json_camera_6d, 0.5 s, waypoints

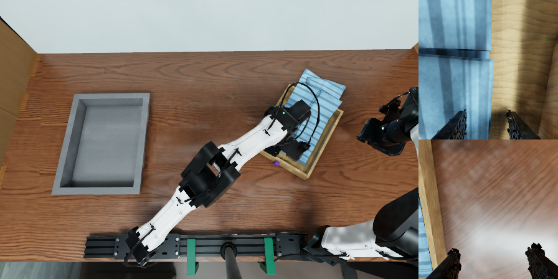R 483 7 700, 13 19 97, 84 49 -21, 44. L 228 20 815, 19 26 95, -56 82 -12, 27. Camera 799, -3 -35 -94
{"right": {"position": [0.483, 0.007, 0.700], "rotation": [0.521, -0.849, 0.093, 0.844, 0.494, -0.209], "gripper": 0.044}, "left": {"position": [0.228, 0.020, 0.815], "rotation": [0.808, 0.507, -0.301, -0.559, 0.821, -0.119], "gripper": 0.027}}

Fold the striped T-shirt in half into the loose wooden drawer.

{"right": {"position": [0.483, 0.007, 0.700], "rotation": [0.521, -0.849, 0.093, 0.844, 0.494, -0.209], "gripper": 0.045}, "left": {"position": [0.231, 0.016, 0.812], "rotation": [0.808, 0.505, -0.303, -0.559, 0.819, -0.126], "gripper": 0.000}}
